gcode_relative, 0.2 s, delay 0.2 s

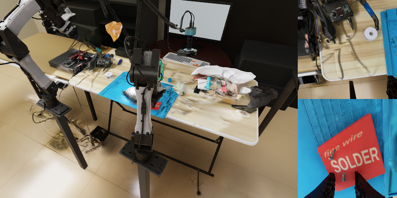R 290 -181 22, 0 0 -100, -10 -99 0, 24. L 276 349 317, 49 0 -87, -2 -100 -1, 94. Camera -328 -538 702, 64 39 -66, 52 -85 0

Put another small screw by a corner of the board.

T1 G91 G1 X0.2 Y0.5 Z1.0 A0.4 B-0.4 C-0.1 S0.0
T2 G91 G1 X0.0 Y0.0 Z0.0 A0.0 B0.0 C0.0 S93.7
